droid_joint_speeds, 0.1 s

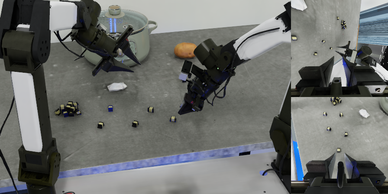R joints 30 83 39 -15 -19 -33, 257 -96 43, 24 52 -82, 92 -40 2, 26. L joints -24 92 73 -42 42 -35, 293 38 178, 2 -76 -65, -1 -65 76, 26. Camera -756 208 748, 83 -16 -53, -19 -98 0

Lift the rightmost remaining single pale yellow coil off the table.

[-0.02, 0.01, 0.01, 0.01, -0.01, -0.01, 0.70, 0.00, -0.03, -0.05, 0.05, -0.02, -0.07, 0.70]
